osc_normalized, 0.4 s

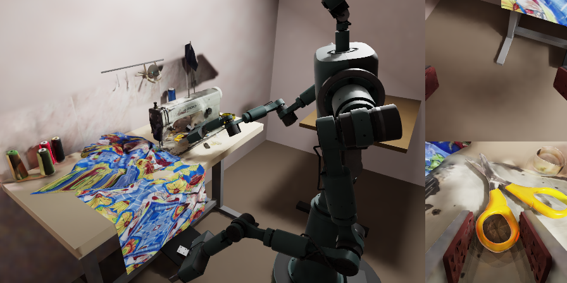R 789 -215 25, 85 2 -53, 3 -100 1, 31. L 553 418 -120, 66 1 -75, 0 -100 -2, 86. Base. Camera 255 1011 690, 26 -85 -45, -96 -29 0

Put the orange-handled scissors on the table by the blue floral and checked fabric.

[-0.037, -0.023, 0.117, -0.001, -0.004, -0.002, 0.59, 0.000, 0.000, 0.000, 0.000, 0.000, 0.000, -1.00, 0.000, 0.000, 0.000]
